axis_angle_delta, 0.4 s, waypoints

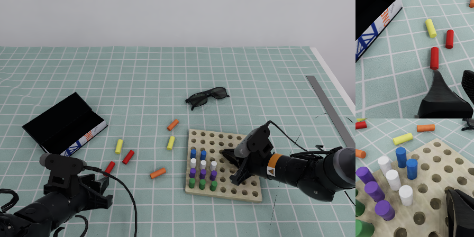R 331 -114 25, 58 60 -55, 71 -70 -1, 0. L 249 203 49, 70 -26 -67, -25 -96 11, 30. Camera 25 32 554, 63 -2 -78, -2 -100 2

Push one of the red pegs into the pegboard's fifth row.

right position: -0.2 -0.1 -0.4; rotation: -0.65 0.75 0.12 1.6
left position: 0.0 0.8 -0.6; rotation: 0.61 -0.53 -0.59 9.2; gripper: 3.1
